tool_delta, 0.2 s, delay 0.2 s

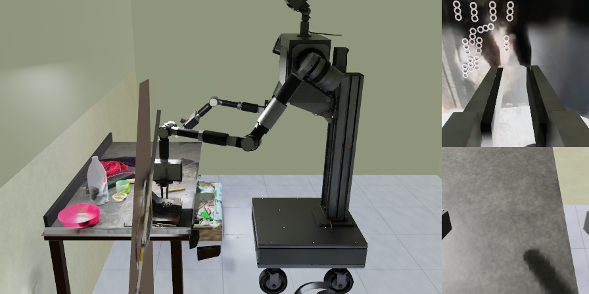R -260 808 2452, -74 67 1, 1 0 100, 82. L -246 837 1672, -3 100 1, -100 -3 -1, 13. Base. Camera 881, 0 34 94, 100 0 0

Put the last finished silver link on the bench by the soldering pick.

R500500500 L507498505499499501499 B500500500
